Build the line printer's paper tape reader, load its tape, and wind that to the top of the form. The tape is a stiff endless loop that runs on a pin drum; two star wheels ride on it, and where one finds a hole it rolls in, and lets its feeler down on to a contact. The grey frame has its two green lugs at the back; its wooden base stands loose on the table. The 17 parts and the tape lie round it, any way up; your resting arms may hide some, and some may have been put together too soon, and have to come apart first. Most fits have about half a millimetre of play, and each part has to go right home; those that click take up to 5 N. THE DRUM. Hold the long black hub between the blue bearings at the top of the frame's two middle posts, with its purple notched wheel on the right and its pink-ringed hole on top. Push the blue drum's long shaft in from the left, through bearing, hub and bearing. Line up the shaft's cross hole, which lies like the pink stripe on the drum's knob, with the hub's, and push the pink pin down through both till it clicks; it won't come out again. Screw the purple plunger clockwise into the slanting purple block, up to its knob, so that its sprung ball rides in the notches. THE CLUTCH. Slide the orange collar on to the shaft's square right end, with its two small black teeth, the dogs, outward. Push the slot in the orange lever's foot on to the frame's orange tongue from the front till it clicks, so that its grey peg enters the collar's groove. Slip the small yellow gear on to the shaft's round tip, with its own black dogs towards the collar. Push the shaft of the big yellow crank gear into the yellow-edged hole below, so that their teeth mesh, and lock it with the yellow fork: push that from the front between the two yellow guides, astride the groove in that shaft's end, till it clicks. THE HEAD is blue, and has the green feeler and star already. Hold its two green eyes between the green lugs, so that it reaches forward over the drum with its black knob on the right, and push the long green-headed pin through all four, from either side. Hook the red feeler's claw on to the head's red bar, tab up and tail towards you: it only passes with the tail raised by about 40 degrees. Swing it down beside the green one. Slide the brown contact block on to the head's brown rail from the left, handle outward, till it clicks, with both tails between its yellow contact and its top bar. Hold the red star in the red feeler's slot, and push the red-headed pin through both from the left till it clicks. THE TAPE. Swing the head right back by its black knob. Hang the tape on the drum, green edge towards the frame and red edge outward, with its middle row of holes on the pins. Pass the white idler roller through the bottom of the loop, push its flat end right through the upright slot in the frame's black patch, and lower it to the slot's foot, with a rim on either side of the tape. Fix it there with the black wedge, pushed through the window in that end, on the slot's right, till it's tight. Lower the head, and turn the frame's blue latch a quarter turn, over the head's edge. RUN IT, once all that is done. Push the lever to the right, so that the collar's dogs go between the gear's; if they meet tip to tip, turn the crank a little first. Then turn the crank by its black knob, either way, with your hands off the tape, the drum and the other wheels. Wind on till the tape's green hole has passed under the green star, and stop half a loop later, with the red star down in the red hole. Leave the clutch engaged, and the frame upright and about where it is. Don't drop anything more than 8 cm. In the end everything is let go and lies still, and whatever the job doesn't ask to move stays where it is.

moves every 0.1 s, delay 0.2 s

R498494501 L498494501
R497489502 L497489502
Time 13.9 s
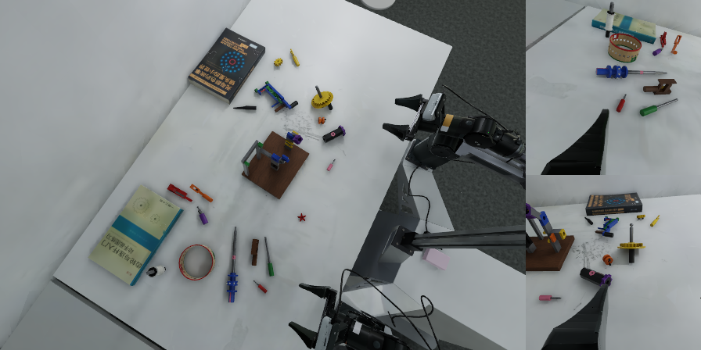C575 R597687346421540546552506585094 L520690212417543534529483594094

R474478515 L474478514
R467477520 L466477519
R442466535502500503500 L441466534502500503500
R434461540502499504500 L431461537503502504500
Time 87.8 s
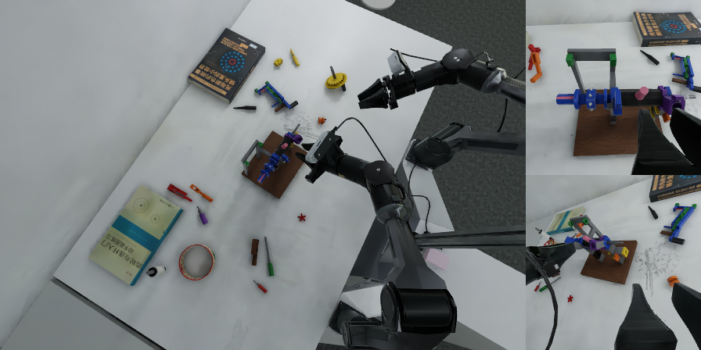C575 R568671347416553490519547586033 L523674309436561547562505578025

L453491475478515499506
L452499475479517498506
L447514473481517494506
L444525471482517491500
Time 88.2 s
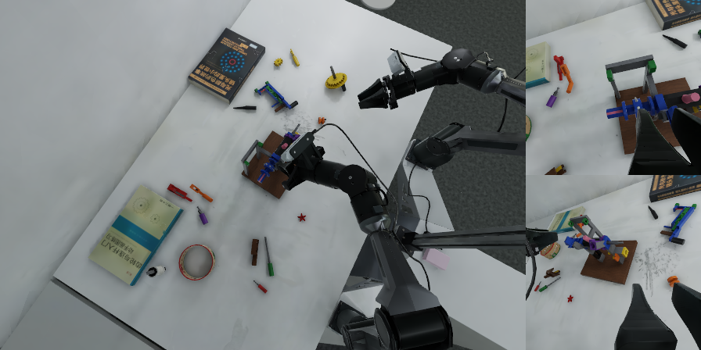C575 R568671347416553490519547586033 L506672299443573538572522566031

L442534469486515489505
L444542468490513487500
L446547466495510486505
L447547465499508486500
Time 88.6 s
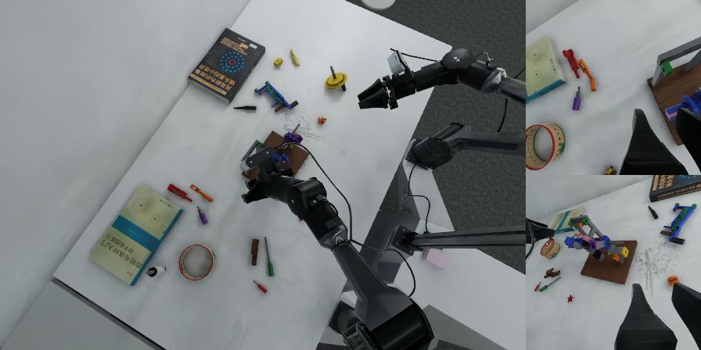C575 R568671347416553490519547586033 L489680288456584532582523552036

L446544464503506489500
L445541462506504491500
L449536464508503495500
L452531467509501497500
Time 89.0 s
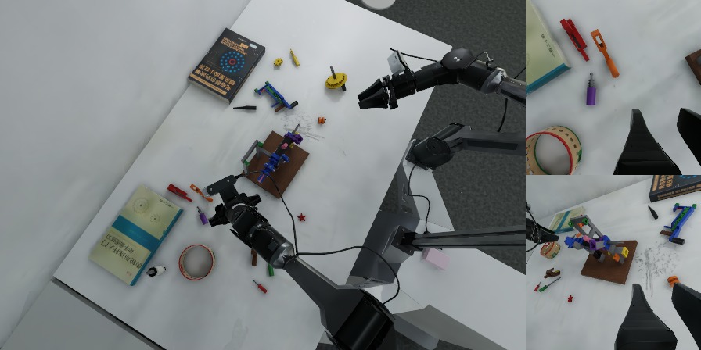C575 R568671347416553490519547586033 L470696273473590536588507547039

L461528477507500499500
L468526486506500500500
L480523497504500501500
L488520504
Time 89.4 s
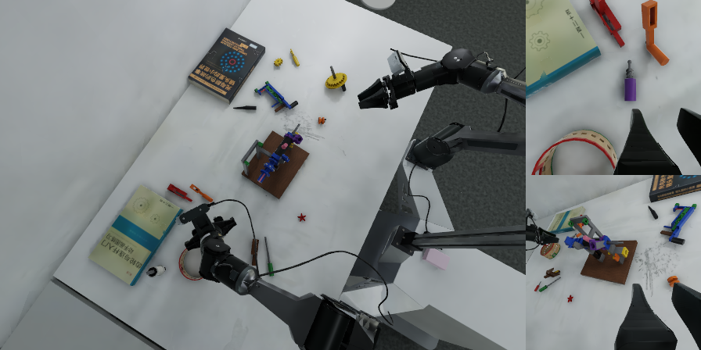C575 R568671347416553490519547586033 L457705264476587542588502547039

L493513505
L496508503
L498504503
L498503502
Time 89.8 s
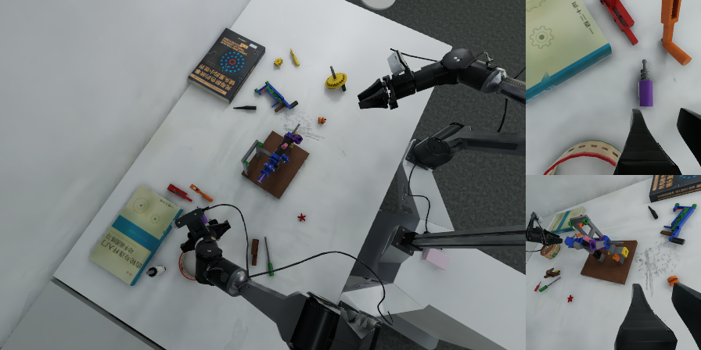C575 R568671347416553490519547586033 L455708265475587544588502547039

L499504502
L499504502
L499503502
L500503501
hold
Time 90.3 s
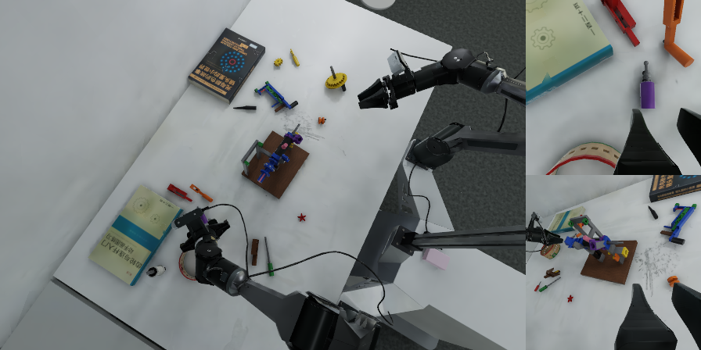C575 R568671347416553490519547586033 L455709265475586544588502548039

hold
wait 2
L499503504497500496500
L497505508495500493500
L497507510493500490500
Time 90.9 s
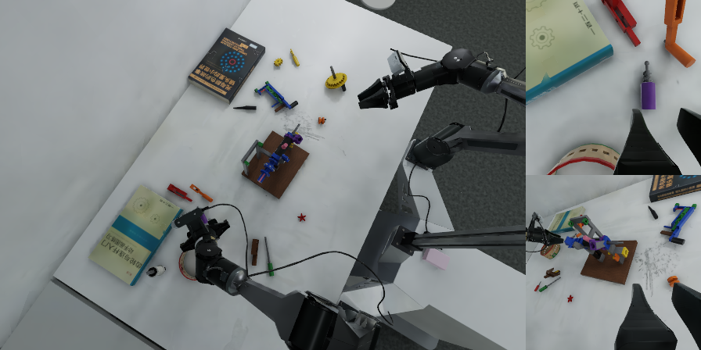C575 R568671347416553490519547586033 L453709267475586544588502548039

L499509508491501488500
L499510507490501487500
L500510507490501486500
L501512504492501490500
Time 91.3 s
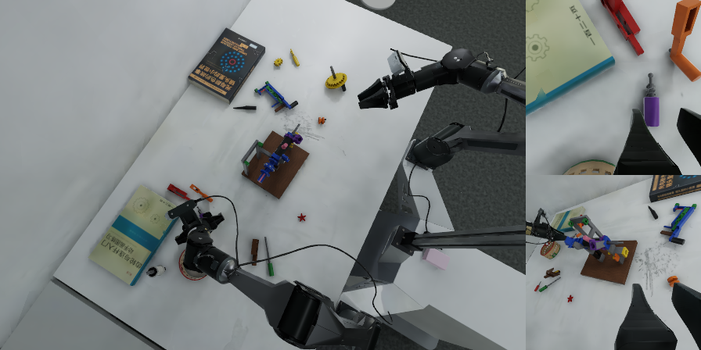C575 R568671347416553490519547586033 L451712271484591537588496547039

L503513501494500493500
L502512499496500496500
L501510499497500498500
L501506499
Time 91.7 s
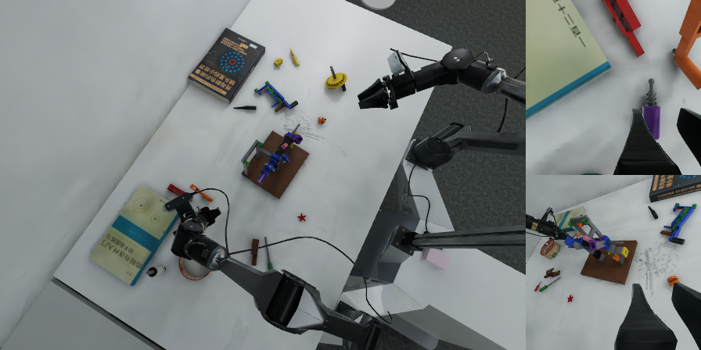C575 R568671347416553490519547586033 L451716273491594533588492547039

L501506499
L501507499
L501507499
L501505498
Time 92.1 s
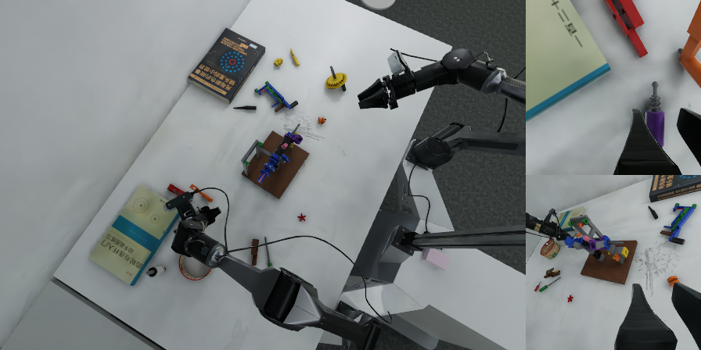C575 R568671347416553490519547586033 L452718273492594532588491546039

L500502498
L499500497499499500469
L499500497499499500469
L499500497499499500481
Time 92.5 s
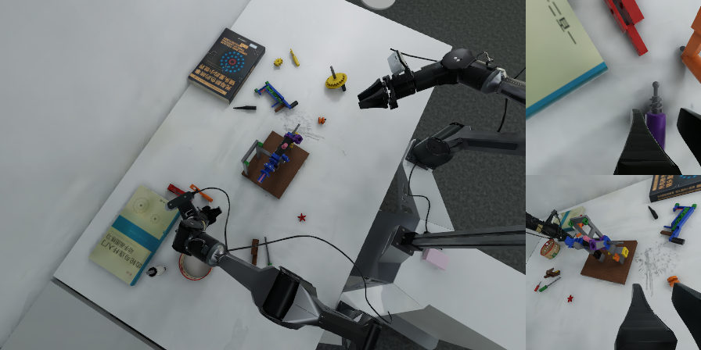C575 R568671347416553490519547586033 L452719274493594532588491546027

L499500497499499500492
L499500497499499500492
L499500498499500500492
L499500498
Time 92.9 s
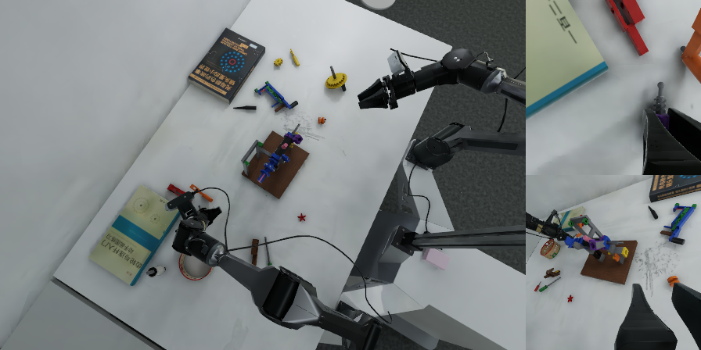C575 R568671347416553490519547586033 L452719274493595532588491547017

hold
hold
hold
R499501499496501499500 L501491499
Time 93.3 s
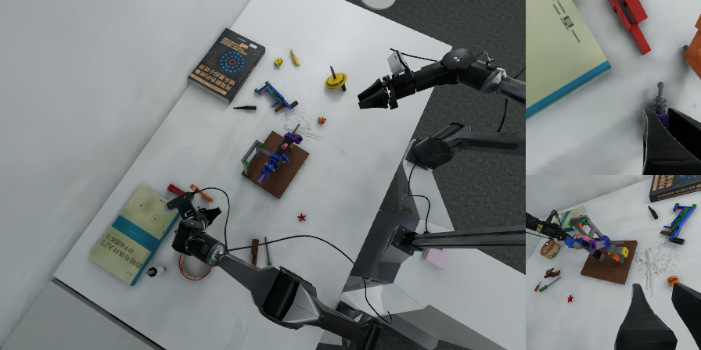C575 R568671347416553490519547586033 L451718273492595531588492547016

R499502497493502498500 L501481498500499500490
R499505495487504497500 L501468496499497501490
R499508495482506495500 L501457493498494501490
R499511492476507493500 L501446483494484504490
R499514490471508491500 L502440473490476506490
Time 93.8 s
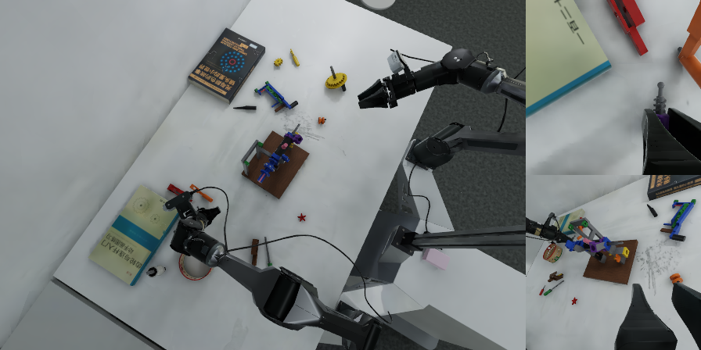C575 R568671347416553489524555580033 L451712272491595530587492549016

R499517488465510488500 L503437463489467509490
R500518486462511486500 L505437457489462512490
R500518485460512484500 L507436456492460515490
R501518485460512483500 L509435458495460518490
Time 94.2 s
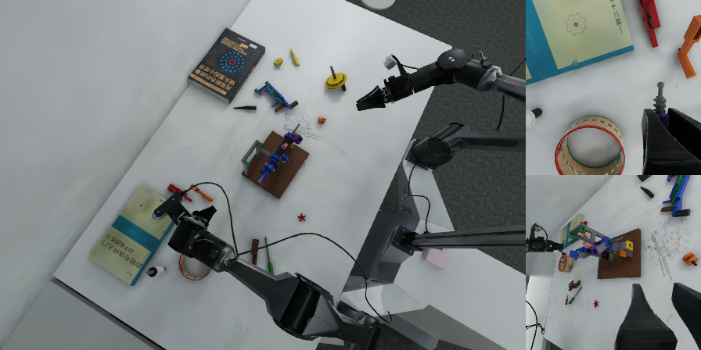C575 R568676344420557479542577548033 L451690261473596511563509577016

R501516484460513482500 L523438481504466517490
R502516484461513481500 L535441503511472516490
R502515484462513480500 L548455529517485510490
R502515485462513479500 L553467545521494505490
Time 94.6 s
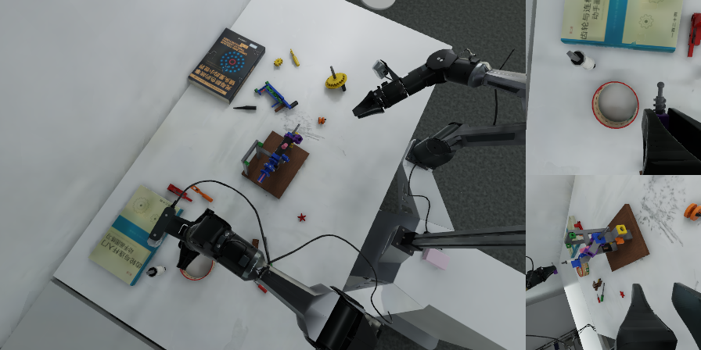C575 R568682340426559467561579504033 L459670255455589499528515595016

R503514484463514478495 L557480553521503500490
R503514484464514476495 L559486557522507496490
R504514484466513476500 L563490557521510493490
R504513484467512476500 L565491556521511491490
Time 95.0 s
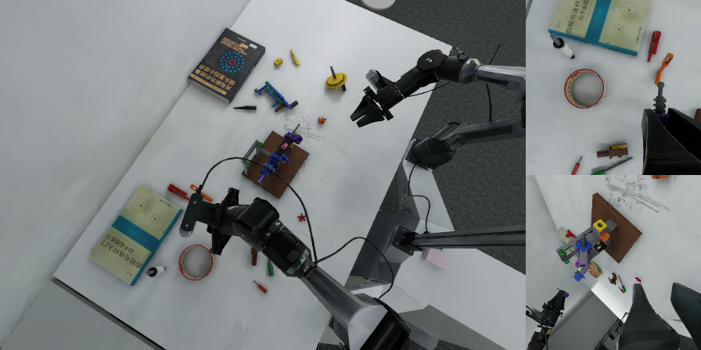C575 R569686336433560456574556464029 L477663271455587518529496596016

R503513484472511479500 L568491553520512490490
R501512485476509481500 L570490551520513489490
R498512485483506486500 L573489547519514488490
R496512485488503490500 L575488545519514487490
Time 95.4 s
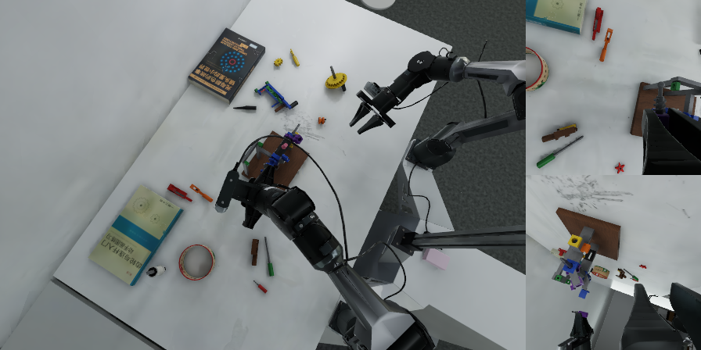C575 R569690333438559448576529442029 L496662285466587537538477589016

R496509490493501494500 L576486540518514486490
R498507495496501497500 L577484537518514485490
R499505497498501498500 L579482533517514485490
R500504497 L579480529517514485490
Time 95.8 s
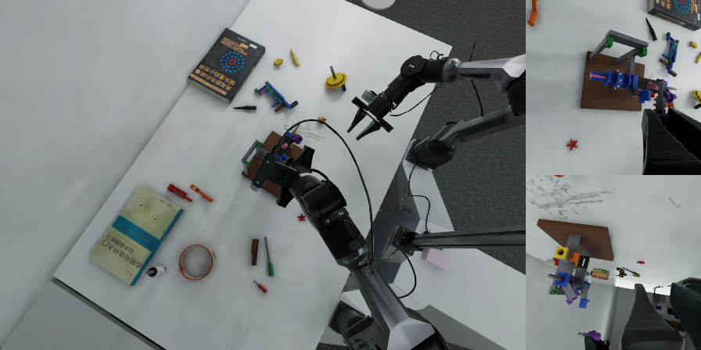C575 R568692330441559444577518439029 L520659298487582556545455577016

R500503498 L580479524517514484490
R500503498 L580477521517513483490
R500503498 L581475516516512481490
R500502498 L581474513515511479490
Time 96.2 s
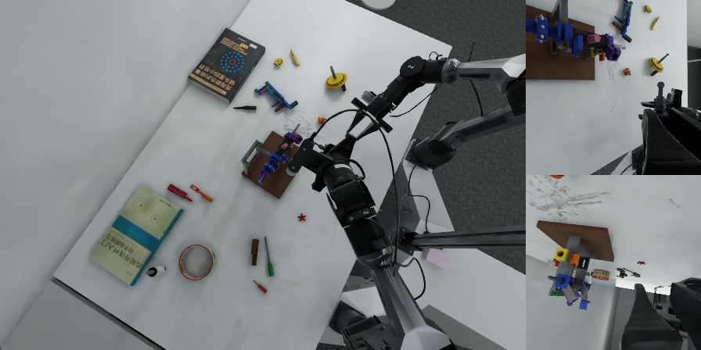C575 R568692329442559444577518438029 L546654307510572568545435562016

L581474507514510477490
L581474504513509475490
L580476501509506470490
L579478499506504465490
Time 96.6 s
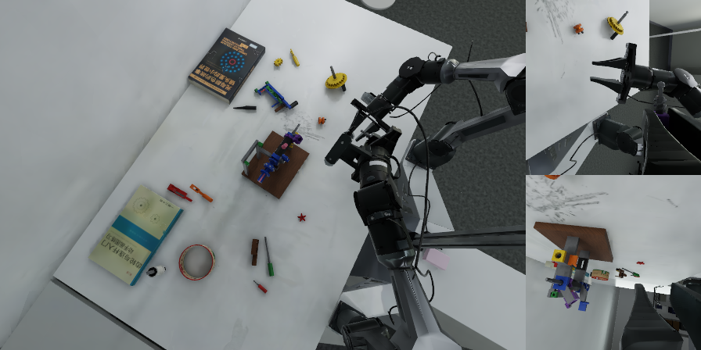C575 R568693329442559444577517438029 L576647310538555574530417546016

L564494503498497463490
L548508507491492462490
L518531517483486466490
L496551525477483469490
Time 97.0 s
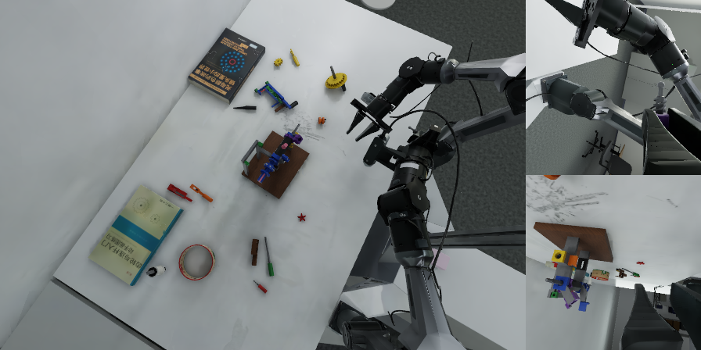C575 R568693329442559444577517438029 L596644310554540574500412547016

L476562527474482474490
L464566526474481478490
L455565522476481481490
L453565518477481483490
